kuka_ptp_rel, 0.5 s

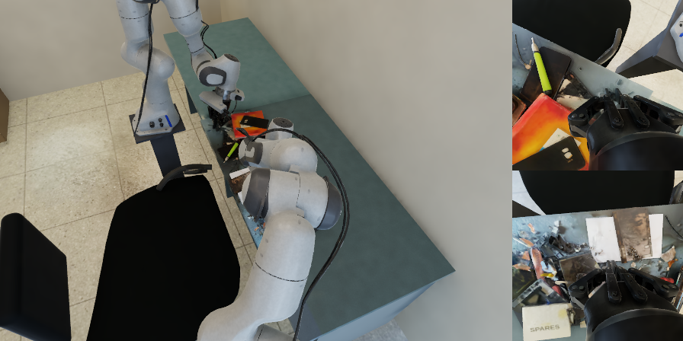R joints 46 44 19 -95 -5 133 66, 280 23 14, -19 3 -98, 7 100 1, 7. L joints 33 0 -64 -167 -31 151 -30, 211 416 20, -32 -10 -94, -43 90 6, 20. Camera -52 -705 1112, 24 58 -78, 92 -38 0

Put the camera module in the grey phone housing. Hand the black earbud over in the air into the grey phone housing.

R: PTP_REL {A1 -0.64, A2 -3.97, A3 0.78, A4 -0.76, A5 0.94, A6 -3.08, A7 -0.03}
R: GRIP(0.2)
L: PTP_REL {A1 -5.53, A2 -15.13, A3 1.52, A4 2.03, A5 -12.52, A6 -14.81, A7 6.49}
L: GRIP(0.2)
